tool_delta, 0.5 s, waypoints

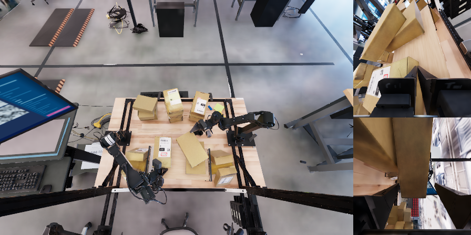R 92 819 272, -87 2 -50, -2 -100 0, 79. L -72 875 55, 71 58 40, -5 60 -80, 0. Camera 1051, -1 90 43, 100 1 0

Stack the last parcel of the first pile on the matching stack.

R500496511500499500480 L519496460500500499500
